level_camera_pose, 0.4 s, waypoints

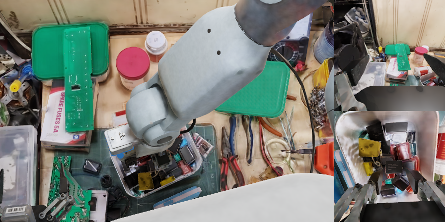R -21 1018 241, 0 100 1, -33 0 94, 46. L -235 806 170, -10 24 97, 99 -1 10, 101. Camera 1069, 0 95 32, 100 0 0
R495754310500600501467500594046 L441702292490524597599499510101

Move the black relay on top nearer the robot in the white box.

R495757310500600501467499594001
